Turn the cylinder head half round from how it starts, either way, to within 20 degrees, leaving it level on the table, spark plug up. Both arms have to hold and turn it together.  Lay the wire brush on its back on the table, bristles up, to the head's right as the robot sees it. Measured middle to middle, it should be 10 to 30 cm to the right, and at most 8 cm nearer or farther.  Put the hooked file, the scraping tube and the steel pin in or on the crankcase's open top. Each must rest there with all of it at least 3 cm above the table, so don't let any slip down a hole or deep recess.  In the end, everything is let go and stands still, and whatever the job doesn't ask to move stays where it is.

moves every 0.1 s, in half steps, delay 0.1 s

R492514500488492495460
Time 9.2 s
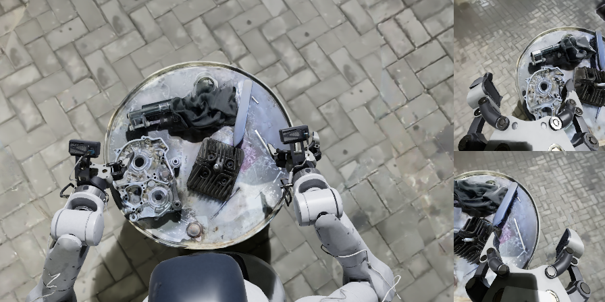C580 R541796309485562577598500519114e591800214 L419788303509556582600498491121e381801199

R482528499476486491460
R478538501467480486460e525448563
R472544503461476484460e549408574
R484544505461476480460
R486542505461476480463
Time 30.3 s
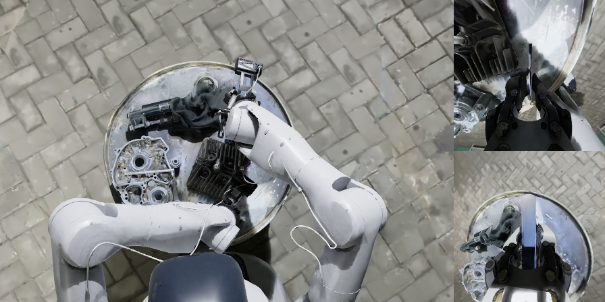C580 R506799342486579560594530483031e560713252 L500815263518595524578501438005e425707246

R477480481506498552490 L437416553504522498497e408454460
R475480481506498554490e595546484 L405456574502524500496e397484473
R477484479506498554490e589556486 L398484577500526498496
R477486479506498554490 L388498581500524500496
R477486479506496552490 L390496583502524500496
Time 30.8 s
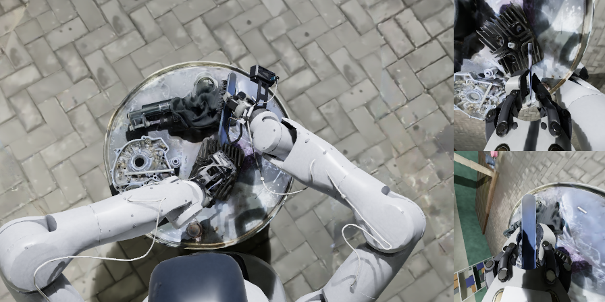C580 R498791337447555565565575490031e582723248 L476804281526595519556500417005e403701238

R475484481506496552490 L390496583502524502496e424534493
R475486481504498552490 L390498581500526502496e428544497
R475488481504496552490e538574496 L394500579498526498496
R475488481506496552490e530578497 L392500579500524500496
R479492481504498548490 L398510575502522500497
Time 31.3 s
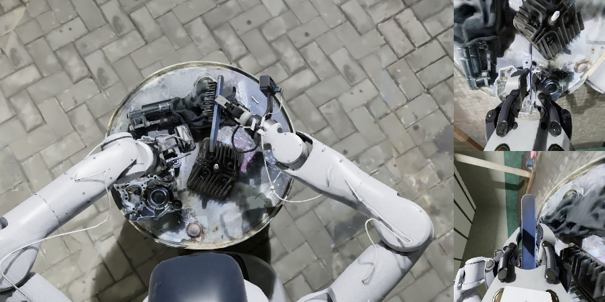C580 R492785334426518565522597498031e591737247 L450802301530595511531502405005e390710238

R479496481502496542490 L409520568500520500496e475554517
R481496485502496534490 L444546541498510500496e481556521
R486498489503498528490 L477566519
R488500491501498514490 L498560498
R490506494 L498546498
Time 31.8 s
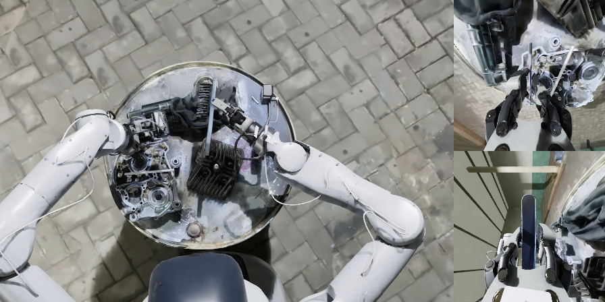C580 R489783332424499565499600501031e592746248 L440813309531595509525501403005e386718241

R494500496 L500524500
R494500496 L500510498
R494502496
R494502496
R496500496
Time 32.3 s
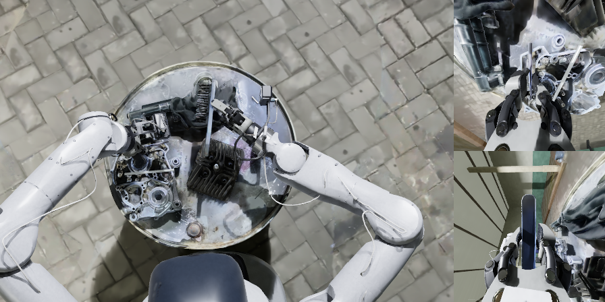C580 R489783331423499564499600501031e592746248 L440815309531595509525501403005e386721242

hold
hold
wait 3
L498500500500502500514
L500500500500502500514
L500500500500500500511
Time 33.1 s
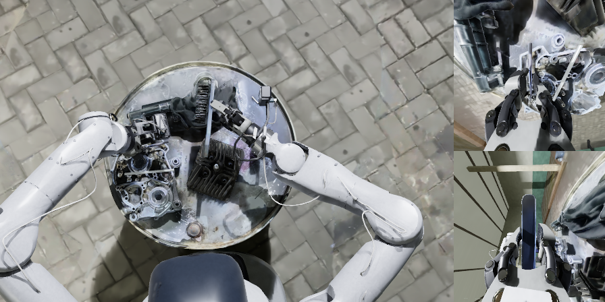C580 R488783331423499564499600501031e592746248 L440816309531595509524501403015e386720242

hold
L500470500
L500442500
L510414506494492490500
L520406507487484479500
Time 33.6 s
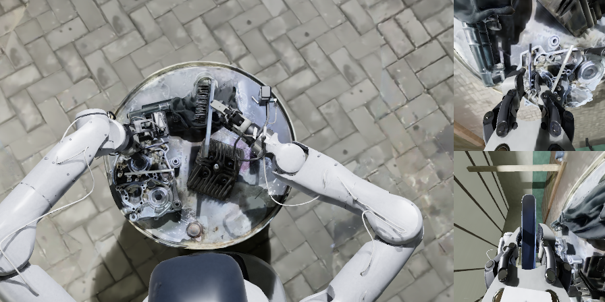C580 R488783331423499564499600501031e592746248 L442804308536593505528494404018e386719241

L525432513481476471500e490512500
L531460513477474467500e488534509
L530484509474472465500
L532488509474472465500
L530490509473472467500
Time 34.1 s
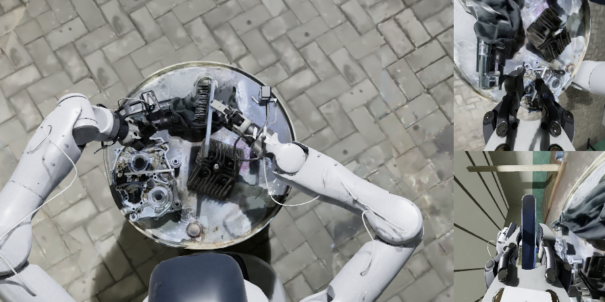C580 R488783331423498564499600501031e592746248 L450795310560580498542466416018e384723241

L530490509473472467500
L530488509474472465500e482550503
L530490507472474465500e478554501
L532488507472474463500
L532488507474472465500
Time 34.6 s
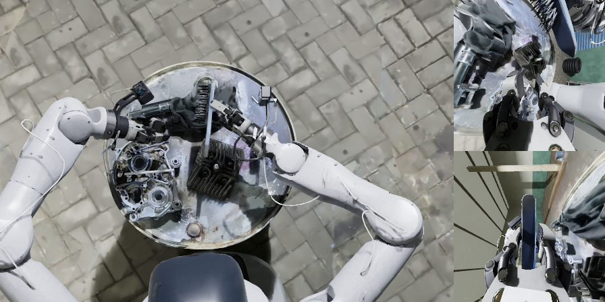C580 R488783331423498564499600501031e592746248 L459792312583556498544432441018e381732242

L530488507474472465500
L532490505474474465500
L532490505472474465500
L532490505472474465500
L532490505473474467500
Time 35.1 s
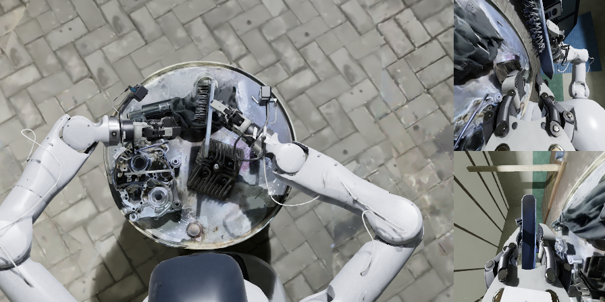C580 R488783331423498564499600501031e592746248 L468788314596527512529409471018e378741241

L532488503473474467500e481540485
L530488503475476469500e483540485
L526490503477478469500
L522492501481482475500
L518494499485486479500
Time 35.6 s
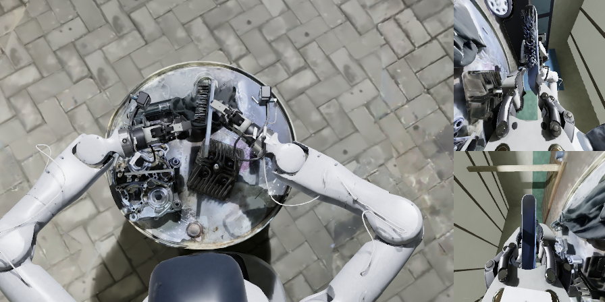C580 R488783331423498564499600501031e592746248 L476785316595505530506400496018e375748238

L510494500492492490500
hold
hold
hold
L516498499500500500540
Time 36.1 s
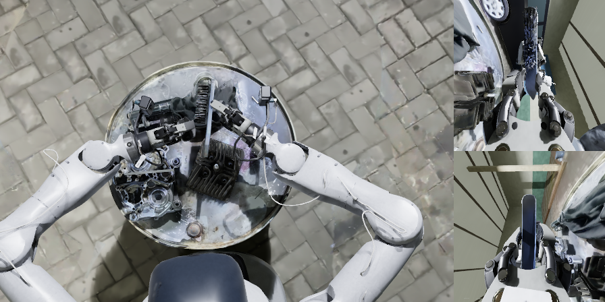C580 R488783331423498564499600501031e592746248 L477785316594502533502400500018e375750239

L532498495500500500540
L544498492500502500528
L544498494500502500510
L540496494
L536498494
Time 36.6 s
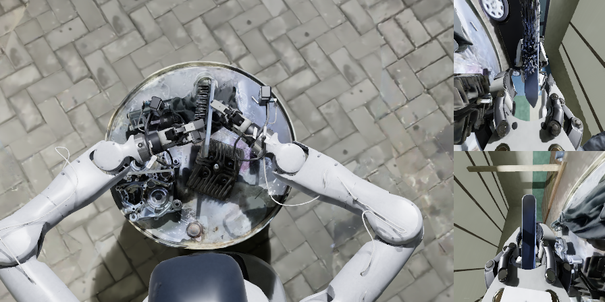C580 R488783331423498564499600501031e592746248 L486785315594502533502400500060e378750241

L522498495
L508498496
hold
hold
L500498500502500500460
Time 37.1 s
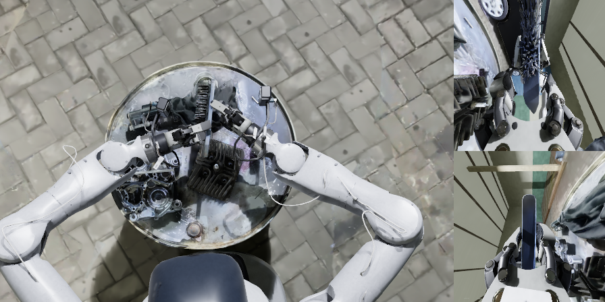C580 R488783331423498564499600501031e592746248 L489785314594502533502400500060e379750242

L500498500502500500460
L500498500500500500460
L500500500500500500468
L500500500500500500468
L500500500500500500468
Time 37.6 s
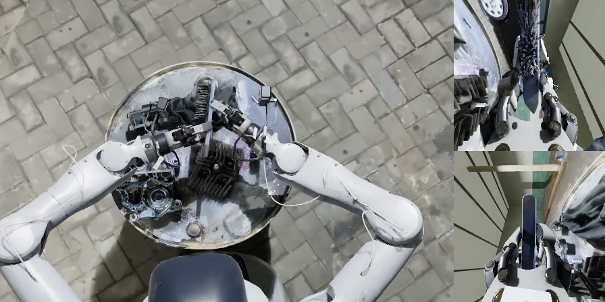C580 R489783331423499564499600501031e592746248 L489784314594502533502400500033e379750242

R500500500500500500515
R500500500500500500515
R500500500500500500513
hold
hold
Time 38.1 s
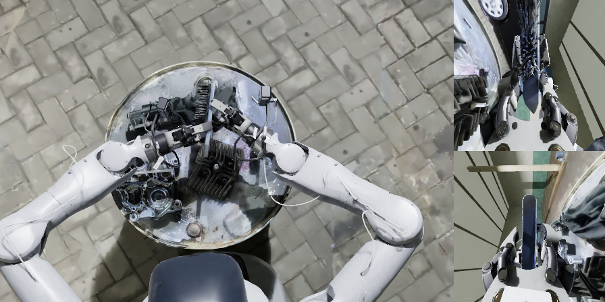C580 R489783331423498564499600501045e593746247 L489784314594502533502400500033e379750242

hold
R530500499
R556498497
R598500494498500490500
R619500489497496480500
R618496493499492468500e562494421
